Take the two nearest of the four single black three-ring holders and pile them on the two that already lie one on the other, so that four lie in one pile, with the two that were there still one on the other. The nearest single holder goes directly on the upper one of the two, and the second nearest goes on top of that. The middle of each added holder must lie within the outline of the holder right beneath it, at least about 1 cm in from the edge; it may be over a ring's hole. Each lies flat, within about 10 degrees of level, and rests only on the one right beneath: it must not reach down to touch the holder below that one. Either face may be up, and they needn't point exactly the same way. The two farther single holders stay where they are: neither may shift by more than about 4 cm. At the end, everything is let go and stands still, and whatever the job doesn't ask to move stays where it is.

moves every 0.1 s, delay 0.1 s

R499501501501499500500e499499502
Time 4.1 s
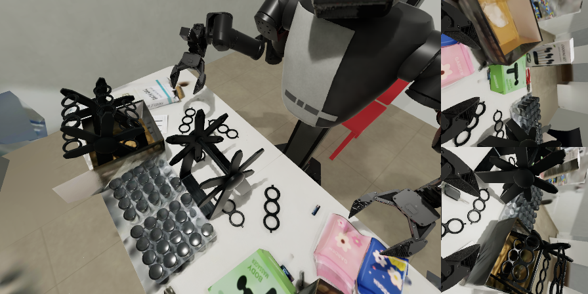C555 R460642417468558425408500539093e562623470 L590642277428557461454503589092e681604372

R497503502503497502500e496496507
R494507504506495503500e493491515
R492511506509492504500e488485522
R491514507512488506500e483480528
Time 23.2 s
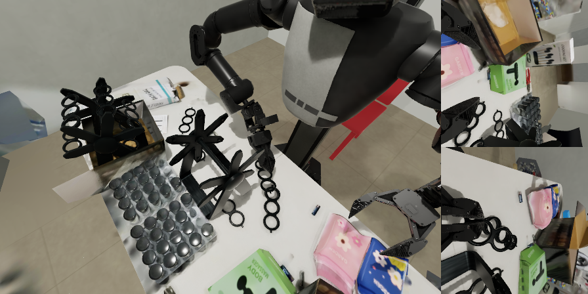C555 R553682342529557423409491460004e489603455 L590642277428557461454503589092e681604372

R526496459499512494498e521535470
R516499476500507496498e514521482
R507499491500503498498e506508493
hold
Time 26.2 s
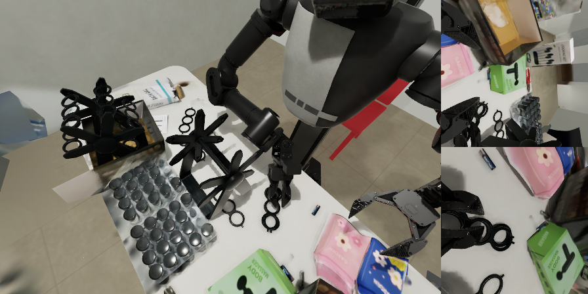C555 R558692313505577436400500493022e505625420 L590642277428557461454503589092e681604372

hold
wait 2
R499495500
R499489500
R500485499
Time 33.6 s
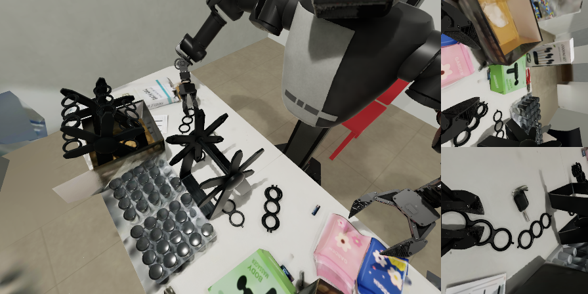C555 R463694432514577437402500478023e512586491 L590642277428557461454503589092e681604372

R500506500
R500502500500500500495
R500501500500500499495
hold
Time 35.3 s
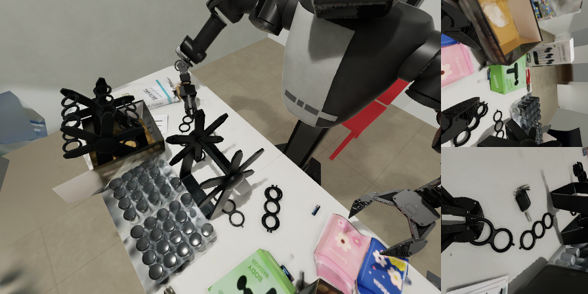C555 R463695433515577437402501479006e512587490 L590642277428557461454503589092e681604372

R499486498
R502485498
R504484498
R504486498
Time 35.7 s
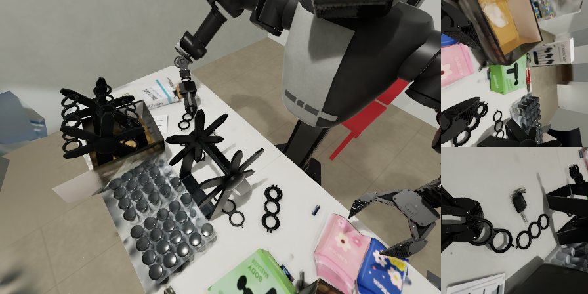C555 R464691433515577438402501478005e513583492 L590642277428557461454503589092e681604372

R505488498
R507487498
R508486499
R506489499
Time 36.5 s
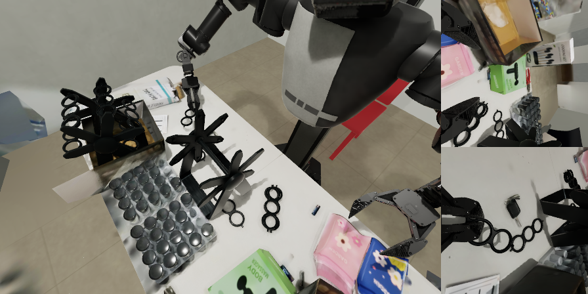C555 R468684432514577437402501479005e518578496 L590642277428557461454503589092e681604372

R499498498
R499498498
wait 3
R501500499e501498501
R505500498501500501496e501494502
R510501496502499503496e500488502
R517502493502497503496e498484502
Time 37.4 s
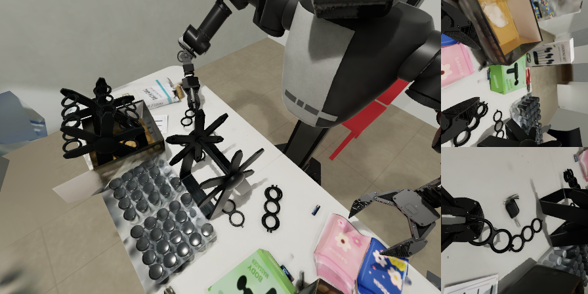C555 R469684431513577438402499479005e518576496 L590642277428557461454503589092e681604372

R524502490502495502496e495481501
R531502487501495502496e493478500
R539501482500495502496e491476499
R548500479499494501497e490476497
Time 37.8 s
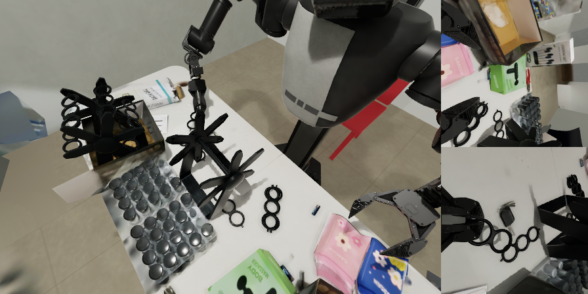C555 R478684426512578439404495474005e516569497 L590642277428557461454503589092e681604372

R555497475498494500497e487477495
R562494472496495498497e486479493
R568489470494495496497e484482492
R570485470494496495497e484486491
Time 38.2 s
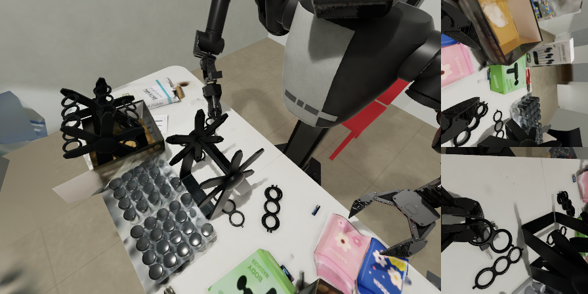C555 R499682415516575436406492468005e511560495 L590642277428557461454503589092e681604372

R568481470493498494497e485489491
R564477471493500493497e485493491
R559475474493501493497e487495491
R551475478494502494497e489497492
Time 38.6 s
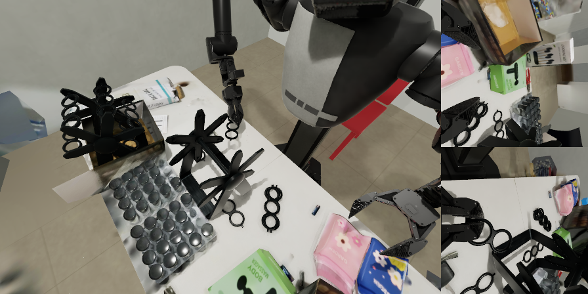C555 R524674402521567429406495468005e506556491 L590642277428557461454503589092e681604372

R541478483495503494497e491499494
R530482487496502495497e493500495
R517489493498501497497e496501497
R507495497e499500499
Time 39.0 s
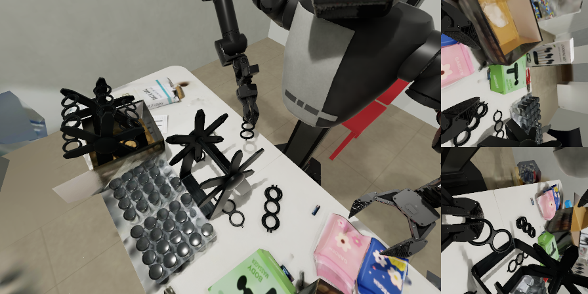C555 R538666396523561424404500471005e502556489 L590642277428557461454503589092e681604372

R502499499
hold
hold
hold
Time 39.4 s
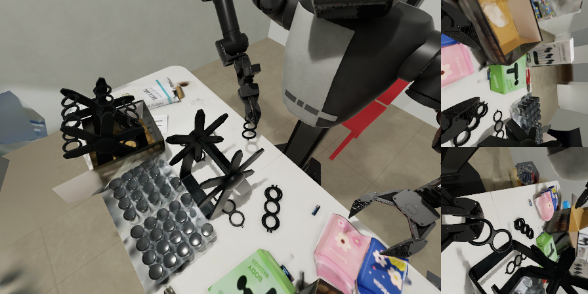C555 R539665395523560424404500471005e502556488 L590642277428557461454503589092e681604372

R500503499e498504499
R502508494500498500497e492511495
R505516486500496501497e486522490
R508522476499495501497e481534485
R512524466498495501497e480544480
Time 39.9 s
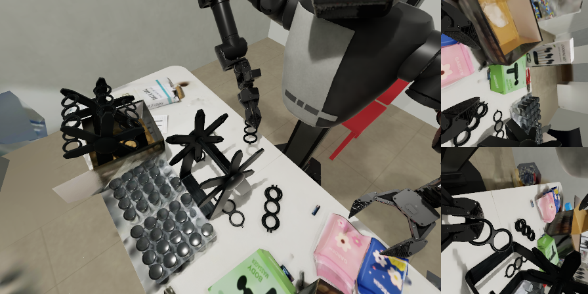C555 R540668393525561424405500469004e499560487 L590642277428557461454503589092e681604372

R515525456497496502497e483551476
R519521446496497501497e488557472
R522517438495498501497e494561468
R523511431494501500497e502562466
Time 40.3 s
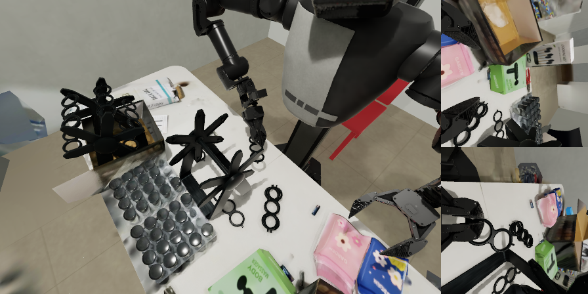C555 R547679373528558424407496463004e493583476 L590642277428557461454503589092e681604372

R525505429494503499497e510562466
R523498430494505498497e517557467
R520494434494507497497e522551469
R517491442495507497497e524543472
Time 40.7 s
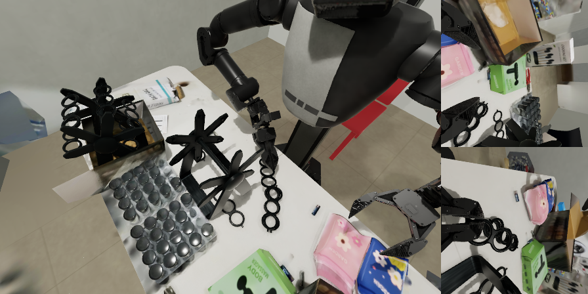C555 R556681345525552418405494468004e496606462 L590642277428557461454503589092e681604372

R513491454497507497497e523534477
R509492465498506497497e519524483
R505496480499504498498e512514490
R501499492e505505496
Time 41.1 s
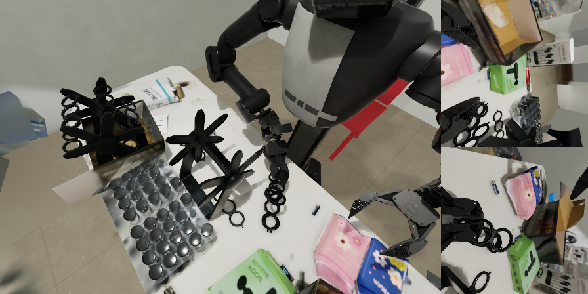C555 R561678328519548414403497476004e504619454 L590642277428557461454503589092e681604372

hold
hold
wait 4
R499503495505501500498
R497505489509503500498
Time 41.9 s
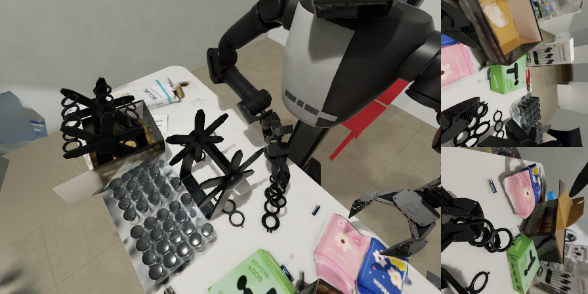C555 R561679327518550415403498478004e505621452 L590642277428557461454503589092e681604372

R497498482508504501498
R498496487504503501498e496504480
R498497488504503500498e496503478
R497504488508503501498
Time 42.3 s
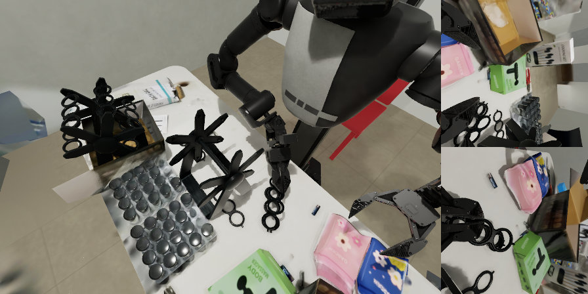C555 R560680323514559420402499483004e506624444 L590642277428557461454503589092e681604372

R497502484509504501498
R497499487505503500498
R497500488505503500498
R496506489509504501498
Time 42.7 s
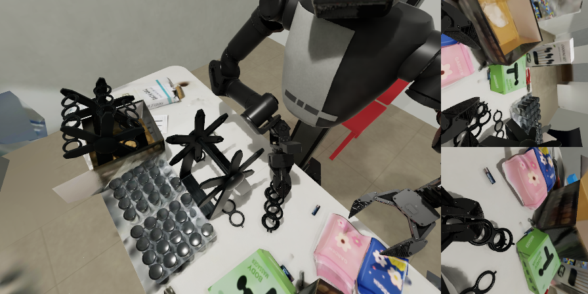C555 R560681319511566426401500486004e508627436 L590642277428557461454503589092e681604372

R497503484509504501498
R496506486506503501498
R496509489504502500498
R497513495
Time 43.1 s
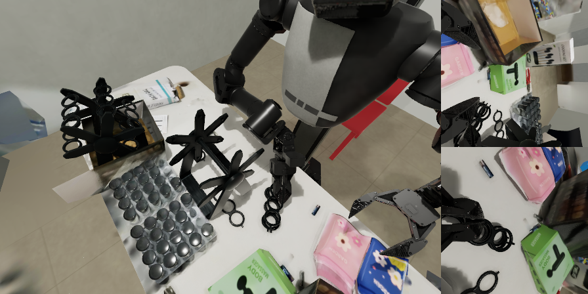C555 R559685315506576435400501491004e513630426 L590642277428557461454503589092e681604372

R498513497
R500510500
R501507502
R500503501500500500522
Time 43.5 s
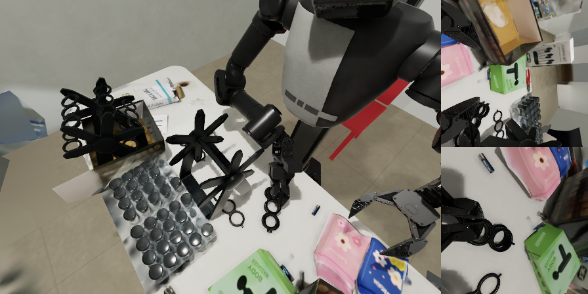C555 R558689313506577436400501492004e513630424 L590642277428557461454503589092e681604372

R500502501500500500522
R500501500500500500518
R500501501500500500507
hold
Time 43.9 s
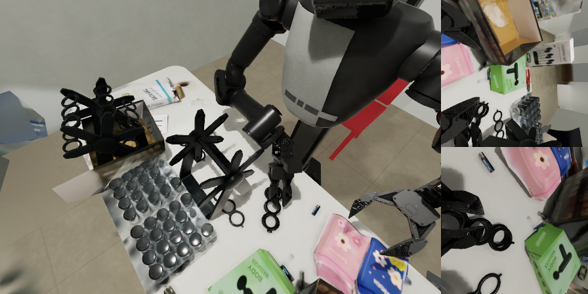C555 R558690313505576436400501492023e513630424 L590642277428557461454503589092e681604372

hold
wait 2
R500495500
R500490500
R499486499
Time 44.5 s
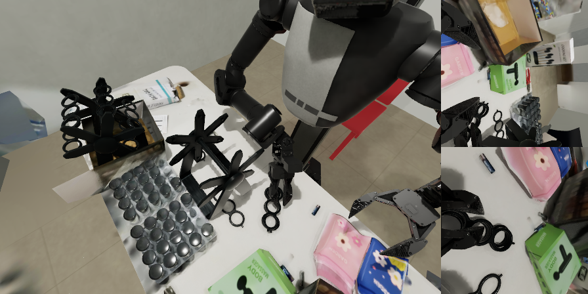C555 R559689314506577436400501492023e513630425 L590642277428557461454503589092e681604372

R499486498
R500484498
R499484498
R499483497
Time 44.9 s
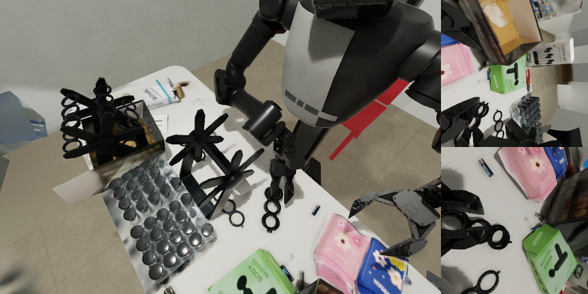C555 R559684314506577436400501492023e513630424 L590642277428557461454503589092e681604372

R498483497
R499483497
R499489498
R499495498
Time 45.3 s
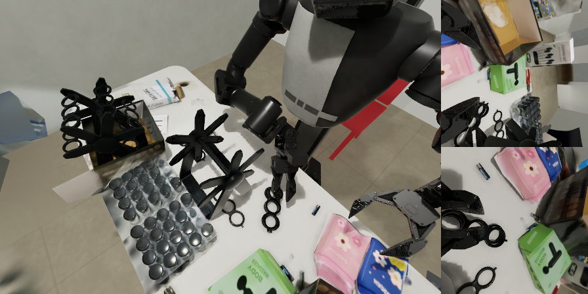C555 R559678314506577436400501492023e514630423 L590642277428557461454503589092e681604372

Re496498497
hold
R498501500
hold
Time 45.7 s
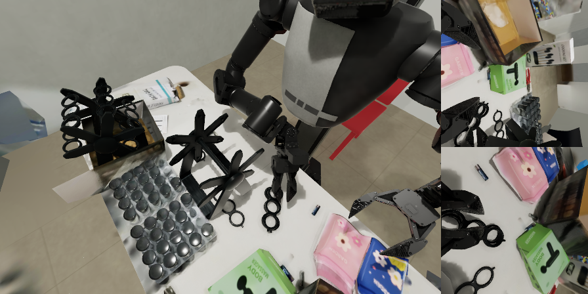C555 R559677314506576436400501492023e513630422 L590642277428557461454503589092e681604372

hold
hold
hold
hold
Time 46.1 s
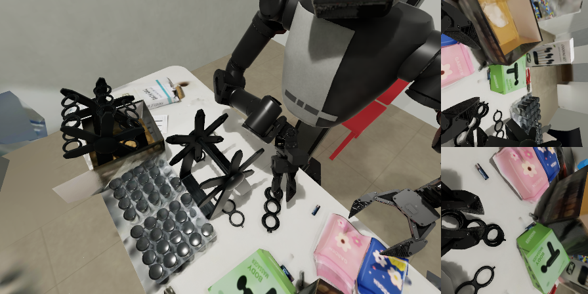C555 R558677314506576436400501492023e513630422 L590642277428557461454503589092e681604372

hold
hold
hold
hold
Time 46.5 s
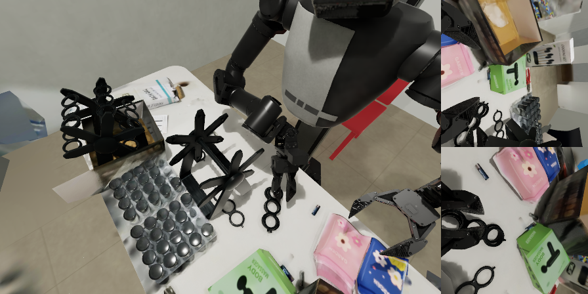C555 R558677314506576436400501492023e513630422 L590642277428557461454503589092e681604372

hold
hold
hold
hold
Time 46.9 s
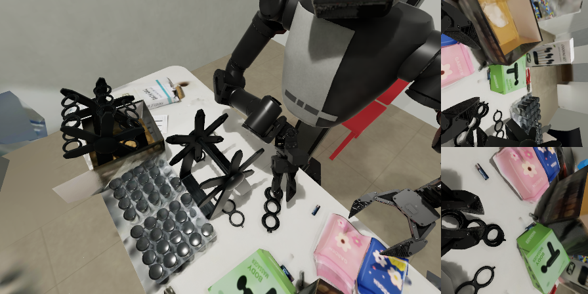C555 R558677314506576436400501492023e513630422 L590642277428557461454503589092e681604372

done
